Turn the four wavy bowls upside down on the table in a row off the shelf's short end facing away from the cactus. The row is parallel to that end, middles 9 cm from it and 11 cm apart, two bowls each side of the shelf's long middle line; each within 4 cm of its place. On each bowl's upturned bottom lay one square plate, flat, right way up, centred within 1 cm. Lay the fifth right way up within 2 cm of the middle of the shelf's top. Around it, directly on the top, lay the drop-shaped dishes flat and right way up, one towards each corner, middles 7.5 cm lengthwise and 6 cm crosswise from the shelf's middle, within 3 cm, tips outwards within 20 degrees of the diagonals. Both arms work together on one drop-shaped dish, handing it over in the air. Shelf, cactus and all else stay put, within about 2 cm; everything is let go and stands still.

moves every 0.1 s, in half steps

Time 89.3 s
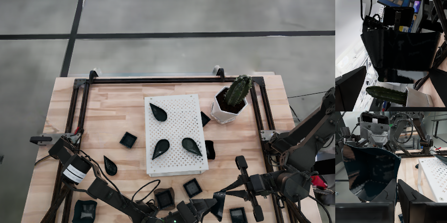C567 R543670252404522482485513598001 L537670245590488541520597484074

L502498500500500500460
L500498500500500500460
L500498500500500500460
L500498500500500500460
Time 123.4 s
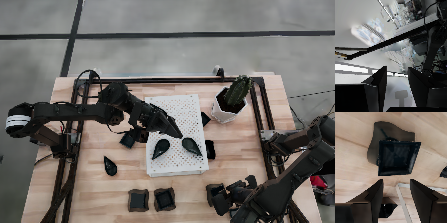C567 R554709256467593516413476457032 L507625284574473439545588515024

R504488518489490512500
R503498506
hold
hold
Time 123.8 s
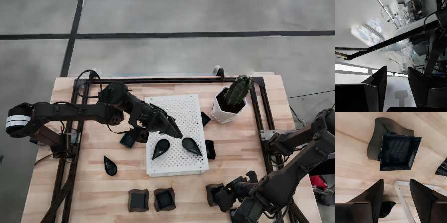C567 R555708257463592512415472455032 L507625284574473439545588515024

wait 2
R497500510500500502500
R495504539503504508500
R494510575506508515500
R496516604509510521500
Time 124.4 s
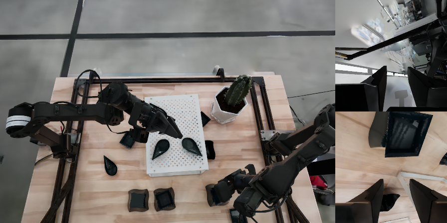C567 R554709267457589515416467457032 L507625284574473439545588515024

R504520619511512523500
R512526619513514522500
R519528610515516520500
R520524586512514516500
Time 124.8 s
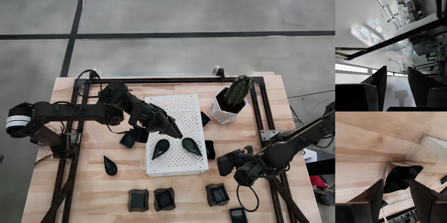C567 R557714289447580527418458461032 L507625284574473439545588515024

R516514554509508509500
R507506521
R503502504
hold
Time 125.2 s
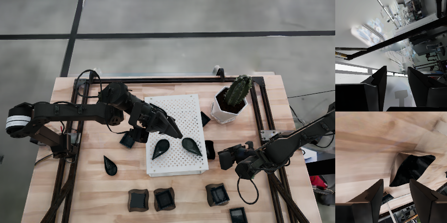C567 R558716294445578530418457462032 L507625284574473439545588515024

hold
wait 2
R492508503
R485518508
R481522511
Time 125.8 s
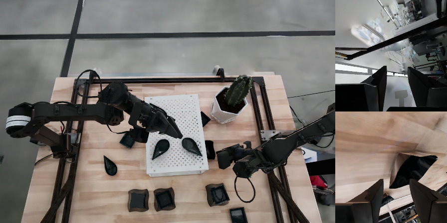C567 R556718295445578530418457462032 L507625284574473439544588515024

R483520508
R485520508500500502500
R485522508
R485520508
